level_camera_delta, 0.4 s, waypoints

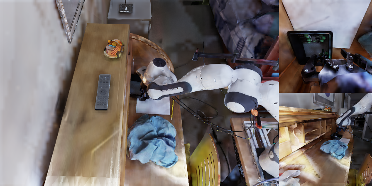R 20 1142 884, -26 96 12, -3 12 -99, 66. Camera 1209, 1 79 62, 100 -1 0

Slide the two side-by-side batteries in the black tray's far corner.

R495498499497500501501
